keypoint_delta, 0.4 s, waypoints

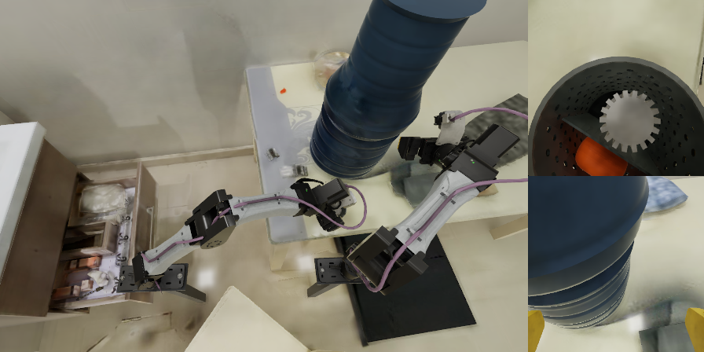R 429 591 431, -3 53 85, 100 0 3, 94. L 227 858 331, 51 84 18, 35 -1 -93, 76. Camera 1286, 0 88 48, 100 0 0

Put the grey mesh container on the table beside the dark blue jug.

R500500500 L501498501508498487495496521
